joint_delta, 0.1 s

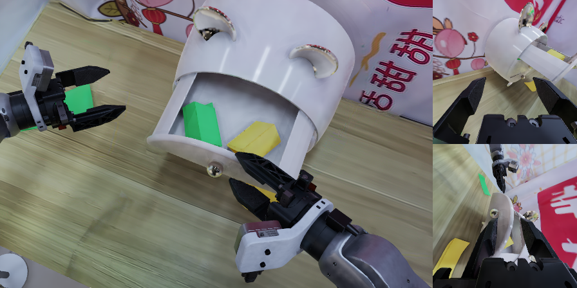R joints -60 -64 48 -43 17 17 16, 245 43 245, 34 90 -26, 53 5 85, 38. L joints -14 83 -21 25 -87 1 -62, 311 269 174, 70 -69 -20, -63 -72 30, 82. Camera 110 16 711, 32 13 -94, 39 -92 0

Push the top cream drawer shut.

R554527633430211558383499 L500500500500500500500501
